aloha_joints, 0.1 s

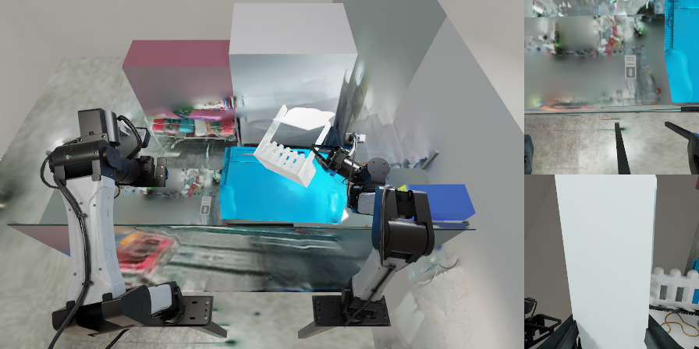R joints -8 104 41 77 -64 82, 410 -157 214, 55 83 11, 36 -12 -93, 38. L joints 12 76 98 -85 5 11, 269 289 303, 47 0 -88, -2 -100 -1, 98. Camera -104 0 886, 54 0 -84, 0 -100 0
[0.205, 1.330, 1.711, -1.478, 0.094, 0.200, 1.00, -0.146, 1.820, 0.716, 1.352, -1.124, 1.423, 0.39]

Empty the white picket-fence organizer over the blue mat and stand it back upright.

[0.205, 1.330, 1.711, -1.478, 0.094, 0.200, 1.00, -0.242, 1.914, 0.669, 1.418, -1.203, 1.731, 0.00]
